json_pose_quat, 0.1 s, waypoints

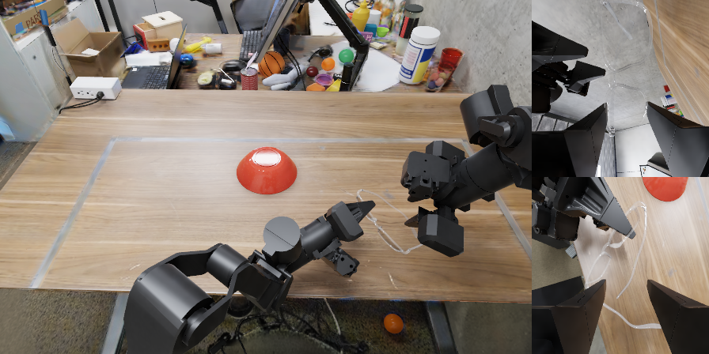R 373 -212 182, 26 30 -92, 94 -31 17, 46. L 403 -140 150, 49 -85 19, 45 7 -89, 39. Camera 21 38 641, 68 1 -73, 1 -100 0
{"right": {"position": [0.373, -0.212, 0.182], "rotation": [0.042, -0.784, -0.587, -0.197], "gripper": 0.046}, "left": {"position": [0.403, -0.140, 0.150], "rotation": [0.356, -0.028, 0.637, -0.683], "gripper": 0.039}}

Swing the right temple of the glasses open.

{"right": {"position": [0.390, -0.190, 0.184], "rotation": [0.044, -0.786, -0.584, -0.196]}, "left": {"position": [0.403, -0.139, 0.150], "rotation": [0.358, -0.026, 0.637, -0.682], "gripper": 0.030}}
